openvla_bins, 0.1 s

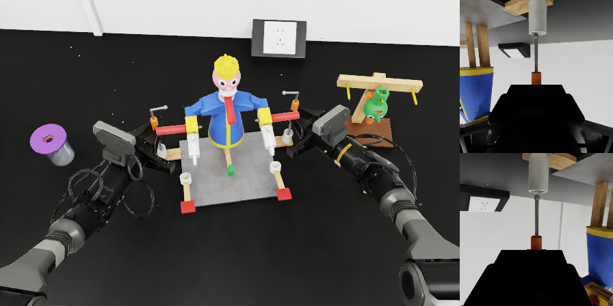R 139 -88 851, -61 -62 50, -79 55 -28, 13. L -156 -52 826, 42 -72 55, -90 -38 20, 13. Camera 824, 1 -49 -87

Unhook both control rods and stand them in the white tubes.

128 128 128 128 128 128 0 128 128 128 128 128 128 0
